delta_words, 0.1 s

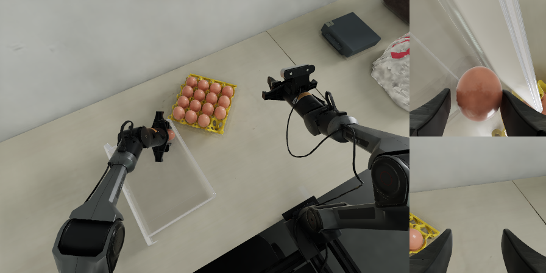R 227 582 441, -23 42 88, 97 1 25, 48. L -141 723 305, 22 88 41, 3 -43 90, 49. Camera 755, -1 92 39, 100 1 0

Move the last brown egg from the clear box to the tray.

R right 0 tipaway 0 close 1 L left 1 up 1 away 1 tipaway 0 close 1
